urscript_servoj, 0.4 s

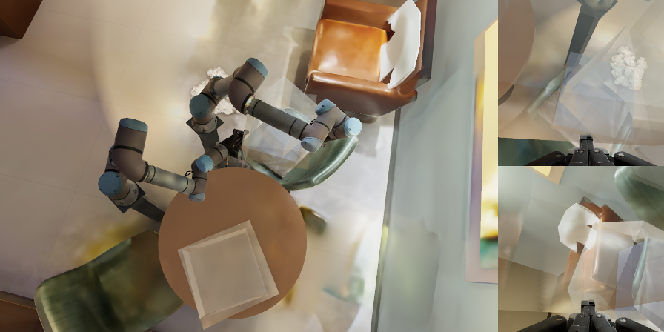R joints 129 -63 113 -200 -42 227, 295 362 243, -2 94 -34, 36 -31 -88, 1. L joints 102 -56 47 -58 -87 -28, 571 571 300, -40 -4 -92, -59 77 23, 0. Camera 775 -105 1799, -21 21 -95, 71 70 0
servoj([2.2555, -1.0931, 1.9739, -3.4932, -0.7401, 3.9559]) # right
rq_move(253) # right
servoj([1.7753, -0.9699, 0.8216, -1.0043, -1.5266, -0.4912]) # left
rq_move(255) # left

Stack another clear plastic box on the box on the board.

servoj([1.9208, -1.3033, 2.1505, -2.9690, -0.4454, 3.2573]) # right
rq_move(254) # right
servoj([1.6426, -1.0894, 0.9479, -1.1404, -1.6514, -0.7034]) # left
